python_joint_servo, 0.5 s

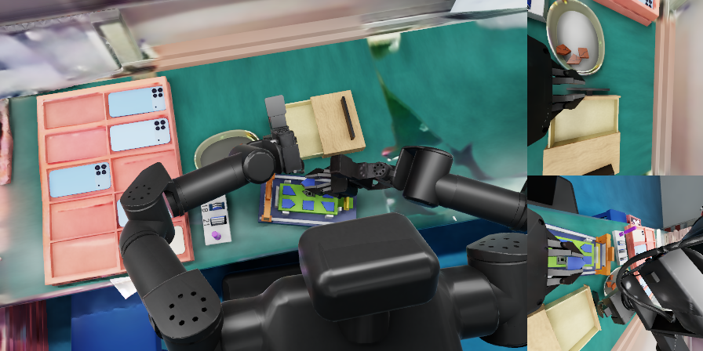R joints -24 -57 62 -123 -32 28 18, 305 -43 115, 17 75 -64, 97 -23 0, 24. L joints -54 28 -88 -95 111 7 72, 453 31 80, 47 3 -88, 7 -100 1, 21. Camera 65 122 1175, 25 -4 -97, -14 -99 0
right.servo_j([-0.421, -0.999, 1.077, -2.147, -0.551, 0.484, 0.317])
right.gripper.move(0.024)
left.servo_j([-0.946, 0.486, -1.529, -1.660, 1.938, 0.124, 1.257])
left.gripper.move(0.021)

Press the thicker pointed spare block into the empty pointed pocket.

right.servo_j([-0.387, -0.987, 1.114, -2.061, -0.491, 0.388, 0.343])
right.gripper.move(0.012)
left.servo_j([-0.946, 0.482, -1.536, -1.656, 1.934, 0.132, 1.254])
left.gripper.move(0.020)
